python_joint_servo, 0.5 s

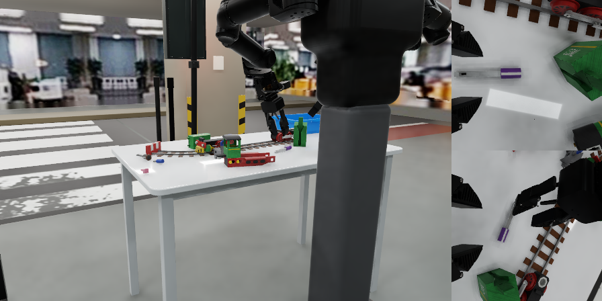R joints 123 -103 -91 -144 -87 33 -38, 324 -142 177, 50 34 -80, 61 -79 4, 46. L joints 97 164 71 -84 78 49 -11, 413 -54 86, -2 -35 -94, -97 -22 11, 49. Camera -729 828 344, 86 -46 -23, -47 -88 0
right.servo_j([2.145, -1.792, -1.597, -2.512, -1.514, 0.572, -0.658])
right.gripper.move(0.046)
left.servo_j([1.701, 2.868, 1.241, -1.464, 1.354, 0.859, -0.189])
left.gripper.move(0.049)

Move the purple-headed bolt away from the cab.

right.servo_j([2.145, -1.792, -1.598, -2.512, -1.516, 0.572, -0.660])
left.servo_j([1.727, 2.877, 1.239, -1.436, 1.345, 0.853, -0.165])
left.gripper.move(0.029)
